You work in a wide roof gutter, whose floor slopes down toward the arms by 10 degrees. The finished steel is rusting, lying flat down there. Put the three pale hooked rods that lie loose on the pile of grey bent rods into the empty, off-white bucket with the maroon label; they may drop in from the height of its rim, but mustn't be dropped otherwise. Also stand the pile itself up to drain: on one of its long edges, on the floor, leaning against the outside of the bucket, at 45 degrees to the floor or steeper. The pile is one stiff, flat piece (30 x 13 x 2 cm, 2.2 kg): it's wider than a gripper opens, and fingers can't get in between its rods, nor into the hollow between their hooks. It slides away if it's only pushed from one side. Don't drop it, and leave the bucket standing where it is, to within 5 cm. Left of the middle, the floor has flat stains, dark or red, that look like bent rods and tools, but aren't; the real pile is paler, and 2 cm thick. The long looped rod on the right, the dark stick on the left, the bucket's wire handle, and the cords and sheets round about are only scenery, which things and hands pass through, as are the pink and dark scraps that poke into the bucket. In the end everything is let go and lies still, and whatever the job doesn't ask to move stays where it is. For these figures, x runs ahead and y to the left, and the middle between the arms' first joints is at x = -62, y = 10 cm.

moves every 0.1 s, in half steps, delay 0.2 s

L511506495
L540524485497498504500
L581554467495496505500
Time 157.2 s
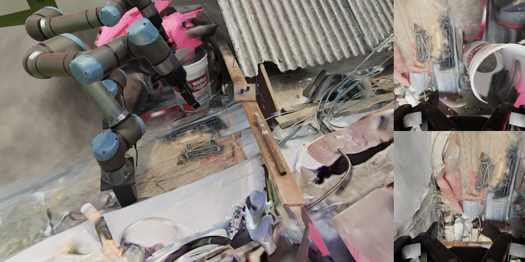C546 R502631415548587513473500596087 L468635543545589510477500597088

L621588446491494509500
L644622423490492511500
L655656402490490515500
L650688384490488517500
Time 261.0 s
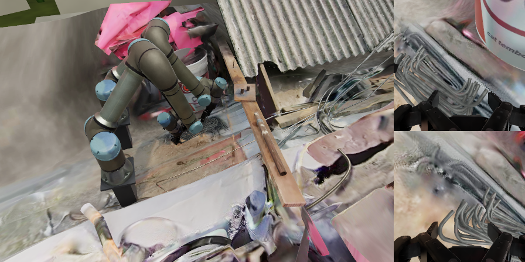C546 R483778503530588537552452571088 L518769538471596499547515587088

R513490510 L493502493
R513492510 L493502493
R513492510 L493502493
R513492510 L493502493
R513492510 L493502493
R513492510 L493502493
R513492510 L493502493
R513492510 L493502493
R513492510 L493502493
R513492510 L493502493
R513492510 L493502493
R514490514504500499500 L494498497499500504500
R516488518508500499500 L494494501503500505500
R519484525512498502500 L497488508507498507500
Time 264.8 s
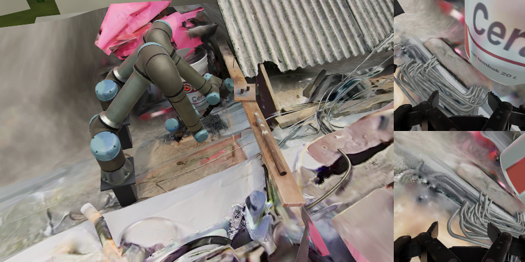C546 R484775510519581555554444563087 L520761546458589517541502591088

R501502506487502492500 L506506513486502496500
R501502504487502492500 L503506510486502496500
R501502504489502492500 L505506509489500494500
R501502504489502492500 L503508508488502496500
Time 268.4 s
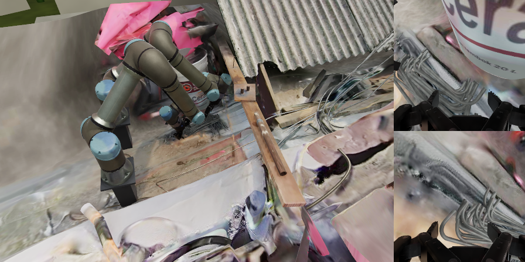C546 R487778514535588533549453573087 L523768550465594497544519588088

L496504497
R502500502 L498502498
R504498503 L497504495
R503498505 L496504497
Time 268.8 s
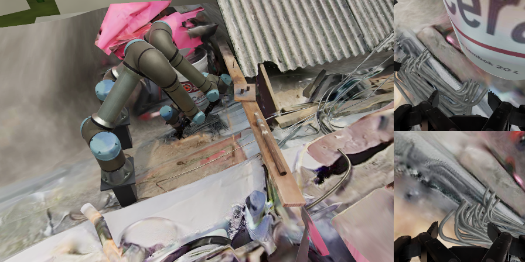C546 R487778514534588533549453573087 L522769550465594497544519588088

R505498505 L497504495
R507498507 L495502495
R507498507 L495504495
R509496507 L493504495
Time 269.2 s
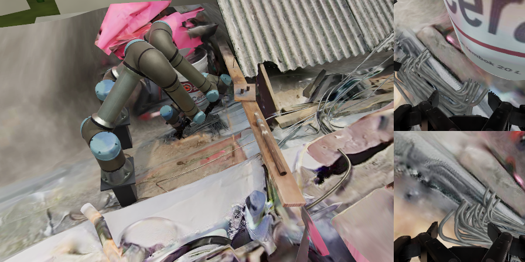C546 R487778514534588533550454573088 L522769550466594497544519588088

R509496509 L493504493
R511496510 L493504493
R511496510 L491504493
R513494510 L491504493
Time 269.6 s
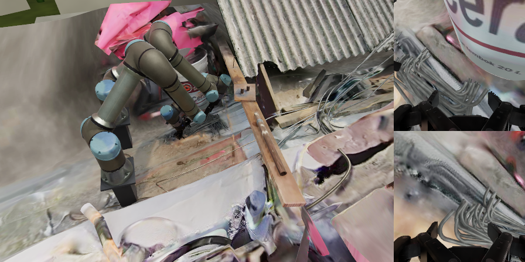C546 R487778514534589532550454574088 L522769550466594498544518588088

R512494512 L491504493
R512494512 L491504491
R512494512 L491504491
R513494510503500494500 L491504493
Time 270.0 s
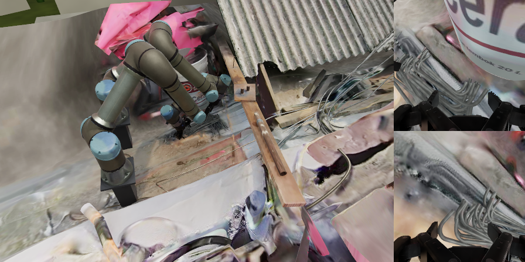C546 R487778514533589532550455574088 L522769550466594498544518588088

R512494512503500494500 L491504493
R513494510503500494500 L491504491
R513494510 L491504491
R512494512 L491504493
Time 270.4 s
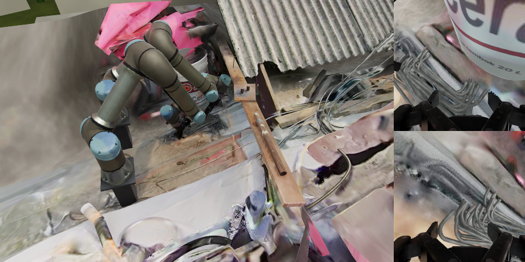C546 R487778514534588532550454574088 L522769550466594498544518588088

R512494512 L491504493
R512494512 L491504493
R512494512 L491504491
R512494512 L491504493
R512494512 L491504493
R512492512 L493502491
R512488512504500499500 L493500491
R512486512506500499500 L493498491501500504500
R513484510508498499500 L493496491
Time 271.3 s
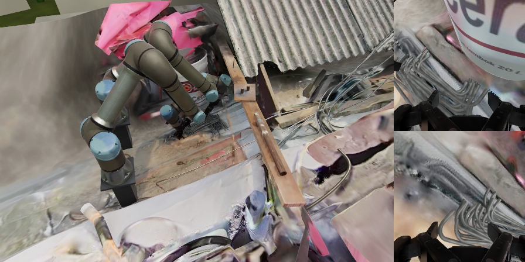C546 R487778514534589532550454574088 L522769550466594498544518588088

R515482510510498499500 L495492491505500507500
R515482510510498501500 L495492491505500507500
R515482510512500502500 L495490491507498509500
R513482508512498502500 L493492491507498507500
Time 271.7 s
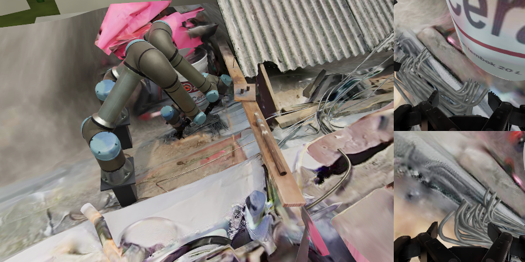C546 R487777514532588535550453573088 L522768549465594500544516588088

R515484508510498499500 L493496491505498507500
R515488510506498497500 L493500491
R515490510 L493502493
R500500500500500500500 L500500500500500500500
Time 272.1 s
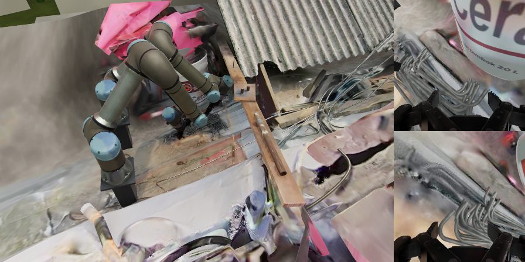C546 R487776514529587539551451571088 L522767549462592504543514589088

R500500500500500500500 L500500500
R502500500 L503500505
R503508506 L505510507
R503508506 L501512504
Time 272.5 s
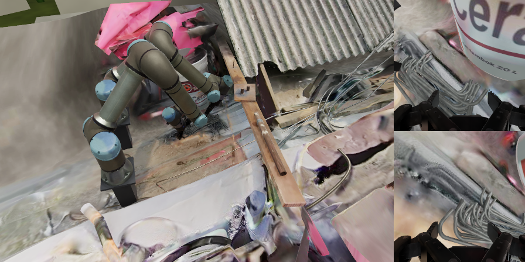C546 R487777514529587539551451571087 L522766549462592504542514590088

R503506506 L500510502
R503498505
R503498505
R498492498 L503492506498502500500
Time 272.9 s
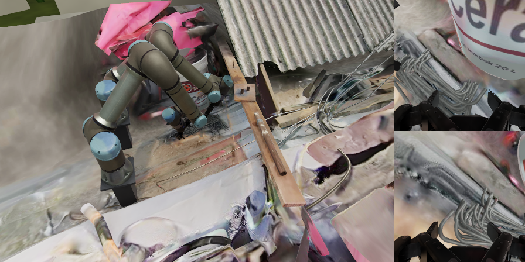C546 R487778514529587539551451571088 L522767550462592504542514590088

R493486491502502500500 L509480509496506499500
R491476491501514504500 L519476507492510501500
R493472493501524508500 L526478500490512501500
R495470495501528508500 L529484496488514500500
R497478495501526508500 L527490496488514500460
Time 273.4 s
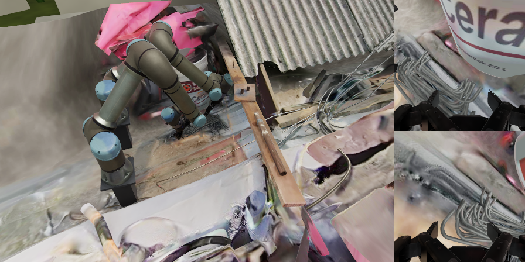C546 R486775513530587538555451568087 L525764551462592503546516587088

R499486496501526508500 L529492494488514500460
R499492496501526508500 L529492494488514502460
R499494496501520504500 L521494495490510503460
R499496496501520504500 L521494493490512503460
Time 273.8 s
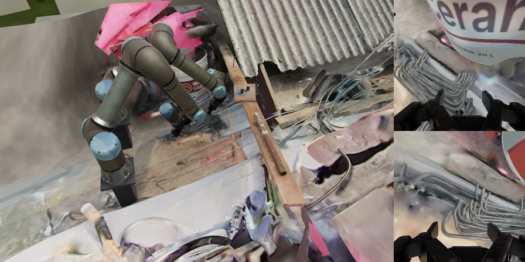C546 R485772512531589533569455557087 L530762550462592499554523581063

R499498496501520506500 L524496489488512500460
R499500496501526508500 L530494486486516500466
R499502496501518508500 L522498489490512501482
R499504496501518506500 L520498489492510501492
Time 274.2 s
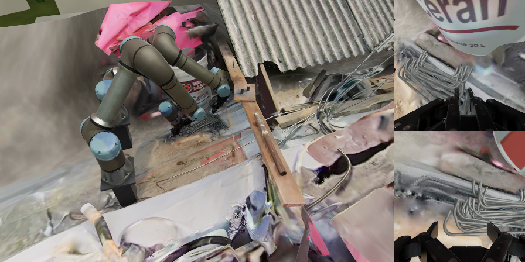C546 R485772512532590530577457547087 L534760548461592495560529575013

R499504496501520506500 L519500482492510501500
R499504496499524508500 L523498477490512501500
R499504496499520508500 L519500478492510503500
R499504494501520508500 L519502478492510503500
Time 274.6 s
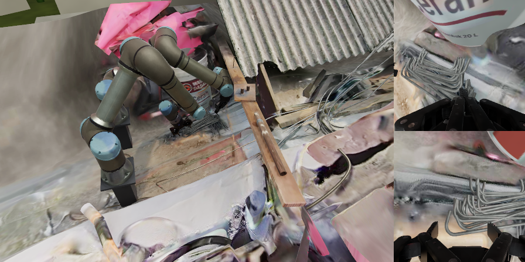C546 R485772511532591525586461534087 L539760545460591492565534567000

R499504494501522506500 L519504476492510501500
R499504494501524508500 L520504472490510501500
R499504496499520506500 L517502476492508501500
R499506496501520506500 L517502476492510501500
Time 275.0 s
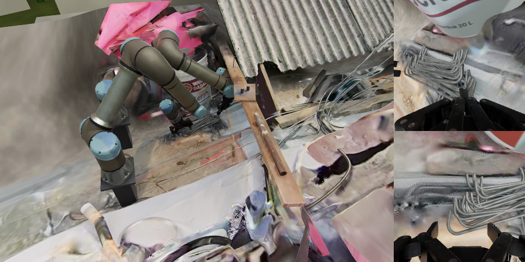C546 R485773510531593522591465522087 L542760541459591490569538561000

R499506496501520506500 L517502476492510501500
R499506494501522508500 L518504472490510501500
R499504496499520508500 L515504476492508501500
R498502498499512504500 L510504485496506501500
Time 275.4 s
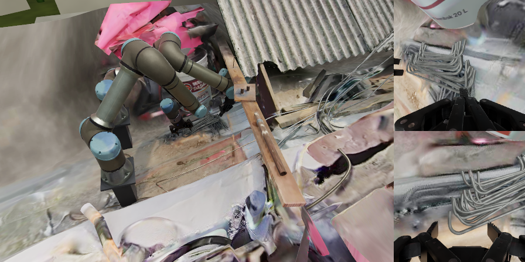C546 R485774509529594519594468511087 L545760537458590487572541556000

R498502498499512504500 L510504487496506501500
R498502498501512504500 L510504485494506501500
R500502498501516504500 L511504481494508501500
R500502498501514504500 L510504483494506501500
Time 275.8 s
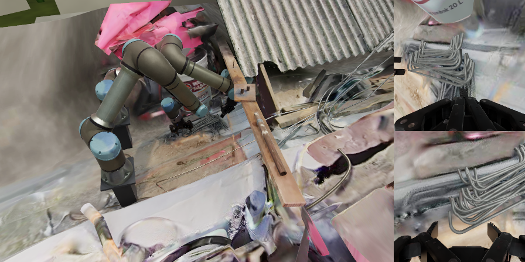C546 R484774509528595516596471502087 L548760534457589486574544551000

R500504498499512504500 L510504485496506501500
R500504498499510504500 L510504487496504499500
R500502498500508502500 L506502489496504499500
R500502498499510504500 L503506492
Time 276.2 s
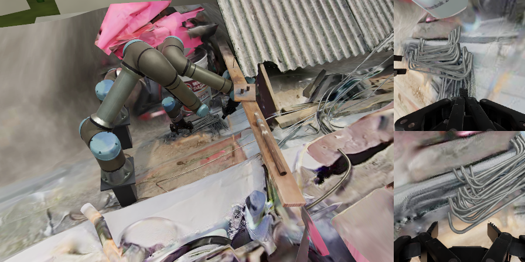C546 R484775509527595514596474494087 L550760532456589484576546547000

R500502500499512504500 L503510494
R500504500501514506500 L503512496
R500502500501514504500 L503512496
R500502500501512504500 L503510496
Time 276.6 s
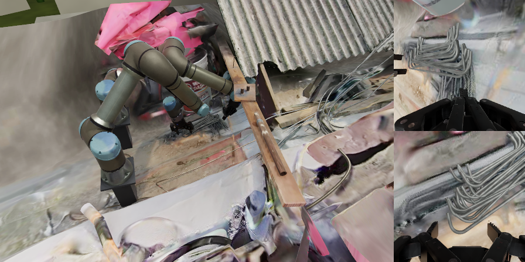C546 R485775509525596512596476487087 L550761530456588484577546545000

R500502500499510504500 L503510496500502502500
R500502500499508504500 L503508496
R500502500500506502500 L500508498
R500502500500510502500 L500506498
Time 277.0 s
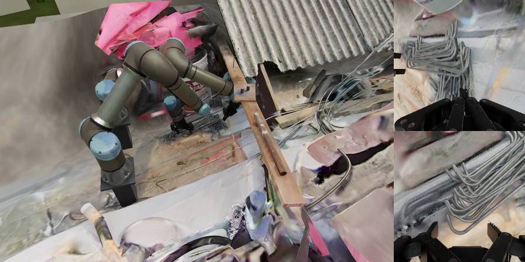C546 R485776509524597511596479480087 L551762530456588484577546544000

R502502502499514504500 L500504500
R502504502501518506500
R502504502501518506500
R502504502501518506500
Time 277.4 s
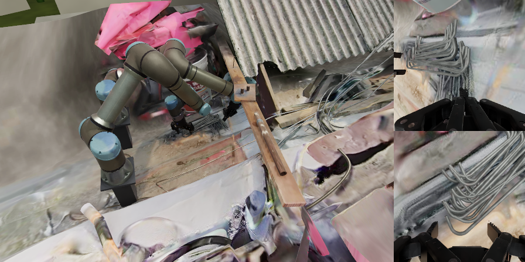C546 R485776509522597509594481472087 L551763530456588484577547544000

R504502503499516506500
R502502502499516506500
R502504502501516506500
R502504502501518506500
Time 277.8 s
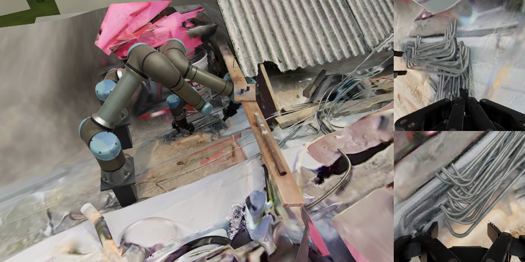C546 R485777510520598508591484463087 L551763530455588484577547544000

R502504502501516506500
R502502500499512504500
hold
hold
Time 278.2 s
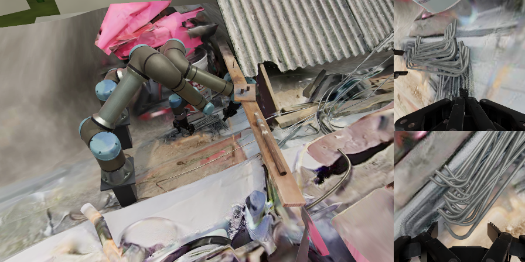C546 R486777511517598506588488453087 L551763530455588484577547544000

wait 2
R498506498
R498510498
R498514498
R498514498
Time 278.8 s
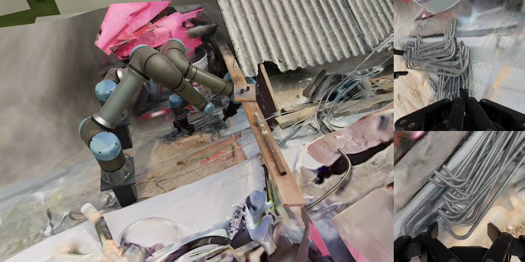C546 R486778510517598506587488452087 L551763530455588484577547544000

R496512497
R498510500
R500510500
R502510500
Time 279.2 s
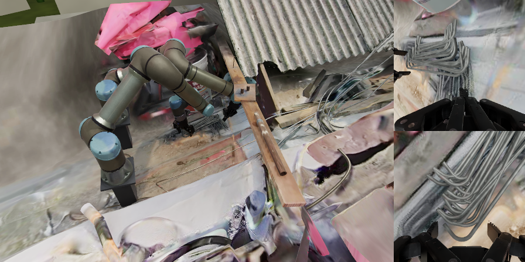C546 R485780510517598506587488452087 L551763530455588484577547544000

R502508502
R502506502
R502506502
R502506500
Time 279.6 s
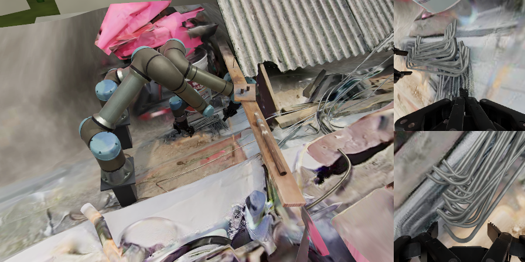C546 R485782510516598506587488452087 L551763530455588484577547544000

R502504502
R502504502
R504504503
R502506502
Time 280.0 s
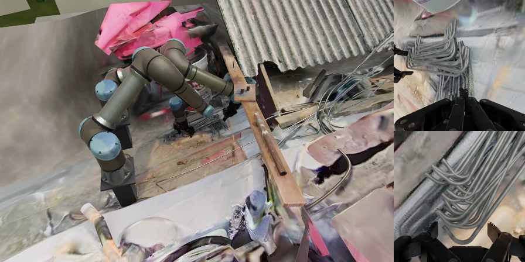C546 R486783510517598506587488452087 L551763530456588484577547544000

R502504502
R501502504
R503502505
R503502505
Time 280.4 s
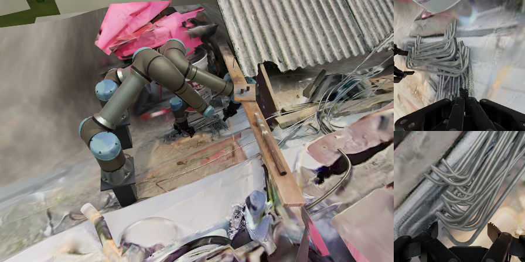C546 R486783511517598506587488452087 L551763530455588484577547544000

R501500504
hold
R500500502502500500460
R500500500502500500460
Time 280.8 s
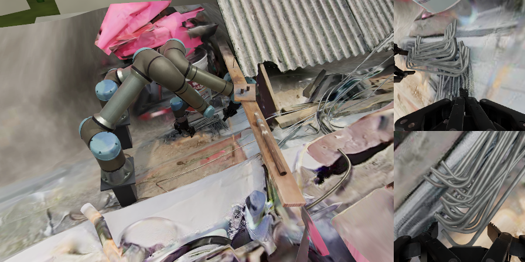C546 R487783511517598506587488452087 L551763530456588484577547544000

R500500500500500500460
R500498502500500500460
R500498502500500500460
R500500502502500500460
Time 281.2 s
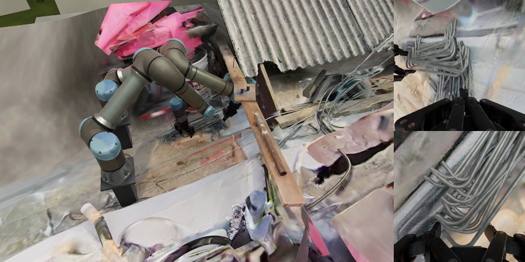C546 R486784511516598506587488452078 L551763530456588484577547544000

hold
hold
hold
hold
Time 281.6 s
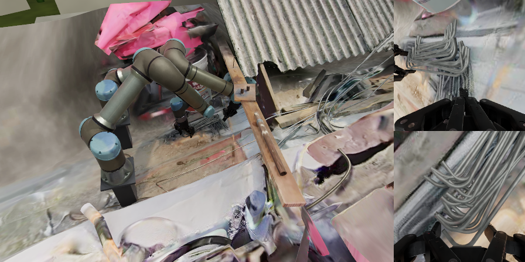C546 R486784511516598506587489452078 L551763530456588484577547544000

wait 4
R502500502500498500514
R502500502500498500509
R502500502500500500509
R500500500500500500507
hold
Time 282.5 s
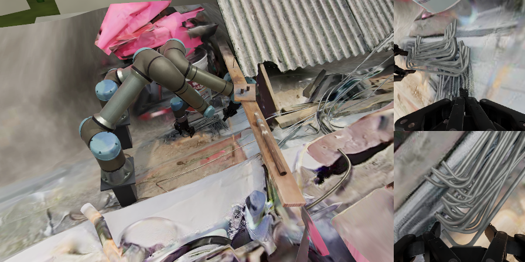C546 R486784512516598506587489453083 L551763530456588484577547544000

hold
hold
hold
hold
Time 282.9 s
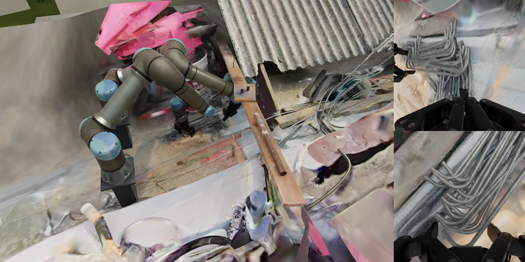C546 R486783512516598506587489453087 L551763530456588484577547544000

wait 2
R502500502
R501500504
R503500506
R501500504
R503500505
R501500504
R503500505
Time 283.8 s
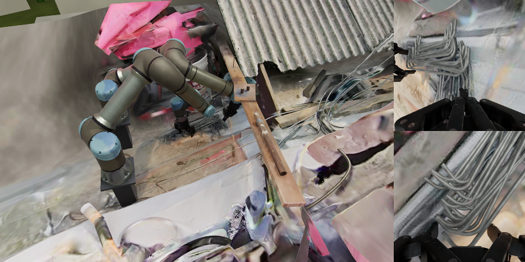C546 R487783512516598506587489453087 L551763530456588484577547544000

R502502502500500500460
R502502502500500500460
R500502502500500500460
R500502502500500500460
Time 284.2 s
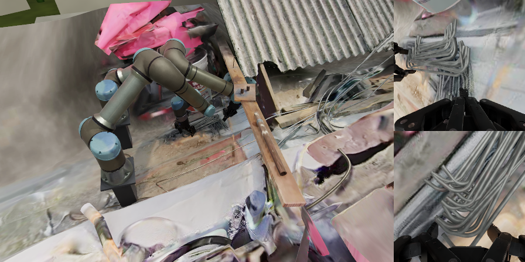C546 R487783513516598506587489453086 L551763530456588484577547544000

R500500502500500500460
R500500502500500500460
hold
hold
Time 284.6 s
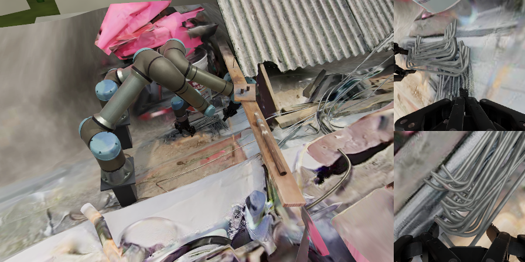C546 R487783513516599506587489452084 L551763530456588484577547544000

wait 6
R500498502504500503490
R500496502505500505490
R498492502509498507490
R500488502509498507490
R500486502513498508490
R500486502513498508490
R502490502509498505490
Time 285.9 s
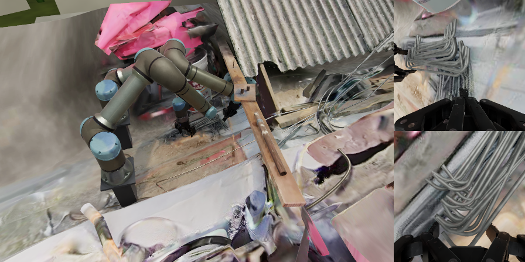C546 R487783513512599511588495453084 L551763530456588484577547544000

R502492502
R504496503
R504496503
R504496503
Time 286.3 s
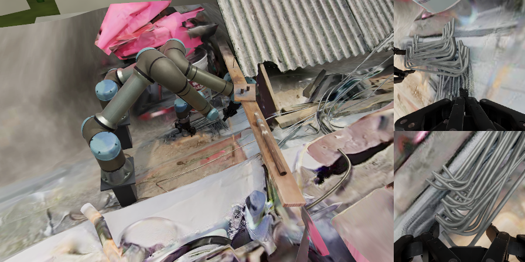C546 R486782513508598515588500453083 L551763530456588484577547544000

R504496503
R504496503
R504496503
R504498501
R504498501
R504498501
R502498502
hold
R502494502504500503490
R504492503507500505490
R504490503511498508490
R502490500513498506490
R502490500515498508490
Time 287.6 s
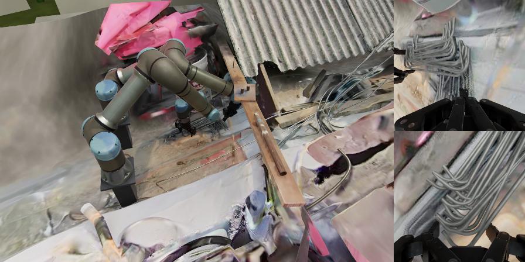C546 R486781513506598518589503454083 L551763530456588484577547544000

R502490502515498508490
R502494502509498505490
hold
hold
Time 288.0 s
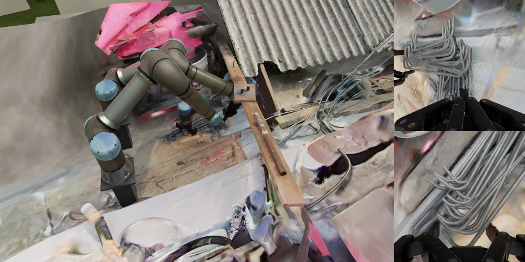C546 R487779513501596527589512456083 L551763530456588484577547544000

hold
hold
hold
hold
